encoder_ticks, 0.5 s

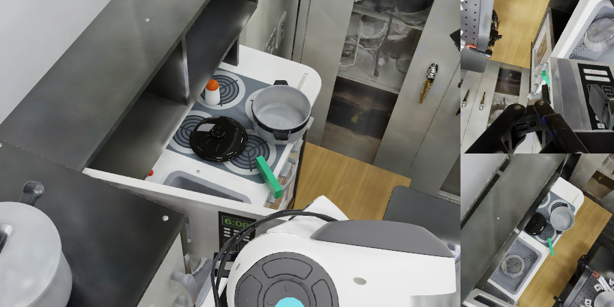R joints -21 -47 58 -132 9 99 93, 312 223 363, 17 -46 -87, 94 34 0, 47. Camera 225 531 1034, 25 -53 -81, -90 -43 0
1812,1512,2713,543,2151,3171,3104,47

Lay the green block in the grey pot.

1819,1508,2709,538,2142,3172,3104,46
